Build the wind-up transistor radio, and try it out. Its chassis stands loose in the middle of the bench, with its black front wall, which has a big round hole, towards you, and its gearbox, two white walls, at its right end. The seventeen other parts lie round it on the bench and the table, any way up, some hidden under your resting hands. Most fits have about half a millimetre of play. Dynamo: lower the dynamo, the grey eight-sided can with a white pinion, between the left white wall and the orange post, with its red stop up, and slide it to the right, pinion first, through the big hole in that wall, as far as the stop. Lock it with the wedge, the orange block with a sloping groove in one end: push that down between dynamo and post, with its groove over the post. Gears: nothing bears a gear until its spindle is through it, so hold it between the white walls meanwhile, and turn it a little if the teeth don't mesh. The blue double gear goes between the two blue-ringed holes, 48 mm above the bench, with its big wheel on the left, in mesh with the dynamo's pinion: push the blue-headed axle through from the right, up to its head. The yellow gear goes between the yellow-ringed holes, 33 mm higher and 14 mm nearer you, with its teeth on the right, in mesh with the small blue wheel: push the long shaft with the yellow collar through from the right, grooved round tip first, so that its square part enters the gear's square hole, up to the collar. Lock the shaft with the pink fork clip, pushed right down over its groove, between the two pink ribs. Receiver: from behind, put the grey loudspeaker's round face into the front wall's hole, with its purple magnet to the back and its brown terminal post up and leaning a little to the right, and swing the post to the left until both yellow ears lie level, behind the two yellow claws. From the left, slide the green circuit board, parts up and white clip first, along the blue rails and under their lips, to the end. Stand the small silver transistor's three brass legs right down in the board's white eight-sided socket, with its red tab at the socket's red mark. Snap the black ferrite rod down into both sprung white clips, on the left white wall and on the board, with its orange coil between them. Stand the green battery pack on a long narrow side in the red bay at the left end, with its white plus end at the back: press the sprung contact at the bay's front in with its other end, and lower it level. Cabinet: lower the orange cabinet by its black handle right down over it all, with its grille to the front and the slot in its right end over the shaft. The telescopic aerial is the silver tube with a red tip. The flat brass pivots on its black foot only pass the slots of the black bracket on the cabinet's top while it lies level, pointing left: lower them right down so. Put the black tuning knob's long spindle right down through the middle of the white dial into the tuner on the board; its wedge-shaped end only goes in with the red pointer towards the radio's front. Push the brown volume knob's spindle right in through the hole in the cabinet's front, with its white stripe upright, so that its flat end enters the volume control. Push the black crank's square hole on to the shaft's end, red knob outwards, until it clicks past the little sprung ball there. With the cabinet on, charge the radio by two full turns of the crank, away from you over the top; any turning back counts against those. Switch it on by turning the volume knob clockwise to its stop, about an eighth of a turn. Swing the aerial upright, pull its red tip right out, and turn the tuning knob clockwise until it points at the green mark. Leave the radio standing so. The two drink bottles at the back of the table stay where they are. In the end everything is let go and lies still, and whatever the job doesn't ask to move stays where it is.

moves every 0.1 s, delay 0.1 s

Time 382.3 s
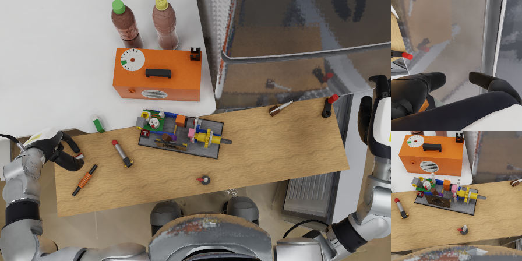C579 R595655302502560580496420560034e566676216 L416721276550585485454541579034e426646222

hold
hold
L500503499500500500487
L499505498500500501487
L499505499500500500494
L499505498
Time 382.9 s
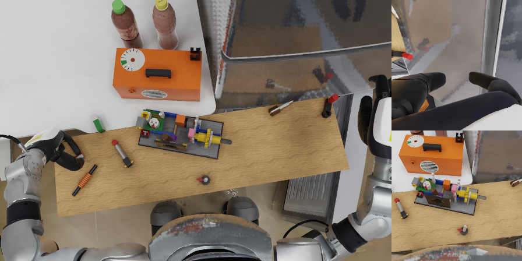C579 R595655302502560580496420560034e566676216 L416722277551585485454541579021e426647222

L500504498499500500482
L499502499499500501483
L499501499500500501495
L499501499500500501495
L500501500500501501495
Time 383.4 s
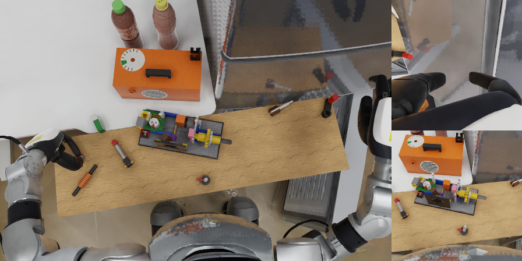C579 R595655302502560580496420560034e566676216 L416723277551585486454541579011e426647223

hold
hold
hold
hold
hold
hold
